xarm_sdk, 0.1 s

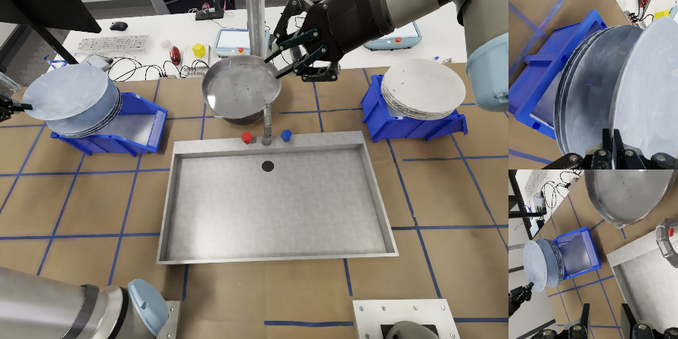R 545 -42 433, 25 70 -67, -34 -58 -74, 31. L 650 681 256, 43 -55 -72, 44 -57 70, 5. Camera 227 -10 687, 41 4 -91, -2 -100 -6
right.set_servo_cartesian([545.4, -42.1, 432.7, -132.2, 5.6, -24.4])
right.set_gripper_position(303)
left.set_servo_cartesian([650.2, 681.4, 256.0, 135.9, -0.1, 37.6])
left.set_gripper_position(48)

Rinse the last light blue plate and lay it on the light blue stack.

right.set_servo_cartesian([545.3, -42.0, 432.6, -132.2, 5.6, -24.3])
left.set_servo_cartesian([651.2, 680.5, 239.0, 135.8, 0.0, 37.6])
left.set_gripper_position(0)
